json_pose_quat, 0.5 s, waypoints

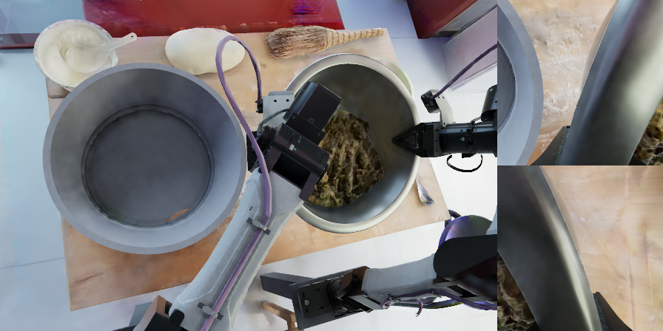R 305 -360 237, 30 38 -88, 6 -92 -38, 18. L 320 -66 252, 26 -29 -92, -16 -95 26, 18. Camera 177 174 860, 18 -29 -94, -20 -95 25
{"right": {"position": [0.305, -0.360, 0.237], "rotation": [0.195, -0.969, 0.000, -0.153], "gripper": 0.018}, "left": {"position": [0.320, -0.066, 0.252], "rotation": [0.140, 0.978, -0.060, 0.144], "gripper": 0.018}}

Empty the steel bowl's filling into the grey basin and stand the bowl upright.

{"right": {"position": [0.332, -0.339, 0.301], "rotation": [0.179, -0.951, -0.030, -0.250], "gripper": 0.000}, "left": {"position": [0.343, -0.047, 0.310], "rotation": [0.151, 0.954, -0.065, 0.251], "gripper": 0.000}}
